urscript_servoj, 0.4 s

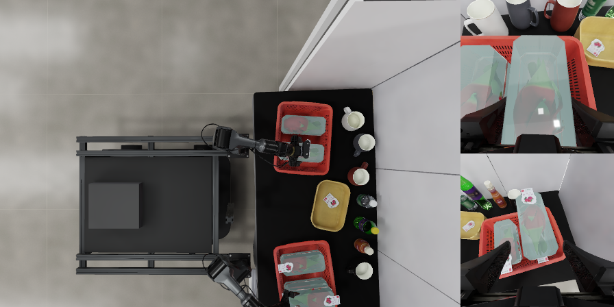R joints -46 55 -61 28 67 -40, 233 -401 263, 70 -7 -71, -12 -99 -2, 98. L joints -11 67 -42 5 37 -8, 286 269 112, 53 -5 -85, -9 -100 1, 85. Camera -14 244 2011, -2 1 -100, 100 -1 -2
servoj([-0.8025, 0.9642, -1.0689, 0.4895, 1.1681, -0.7039]) # right
rq_move(3) # right
servoj([-0.1942, 1.1614, -0.7312, 0.0877, 0.6451, -0.1347]) # left
rq_move(37) # left

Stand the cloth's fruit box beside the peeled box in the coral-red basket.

servoj([-0.8258, 0.9648, -1.0711, 0.4860, 1.1541, -0.6994]) # right
rq_move(0) # right
servoj([-0.1901, 1.1908, -0.6818, 0.1230, 0.5457, -0.1661]) # left
rq_move(63) # left
